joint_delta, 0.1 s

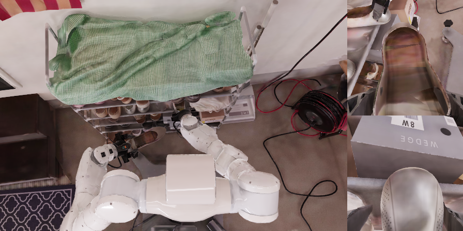R joints -62 -92 32 -32 -135 -9 19, 497 -2 -115, 64 15 -75, -23 97 0, 73. L joints 119 -53 -92 -93 15 -11 -46, 278 239 -27, 40 -56 -72, -91 -32 -26, 64. Camera -39 48 1362, 32 0 -95, 0 -100 1

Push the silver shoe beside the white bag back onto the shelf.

R490512495471497499501459 L500500500500500500500460
